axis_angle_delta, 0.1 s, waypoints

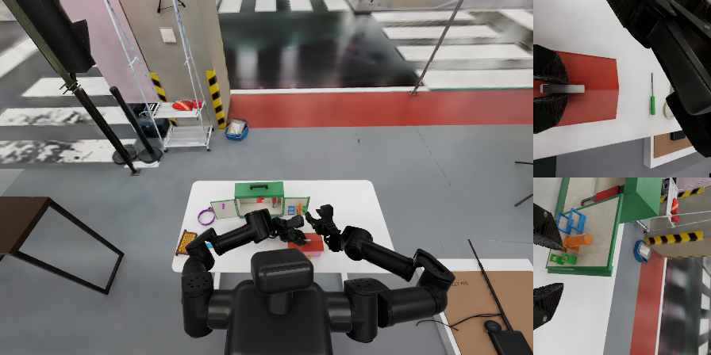R 492 -183 204, 83 21 -52, 25 -97 1, 40. L 375 -141 119, 3 -67 -74, -100 -4 0, 10. Camera -114 14 1263, 62 3 -79, 2 -100 -2

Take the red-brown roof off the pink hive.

right position: 0.1 0.0 0.0; rotation: 0.45 0.80 0.39 0.4; gripper: 4.0
left position: -0.1 0.4 2.8; rotation: 0.67 0.48 0.56 0.2; gripper: 0.0
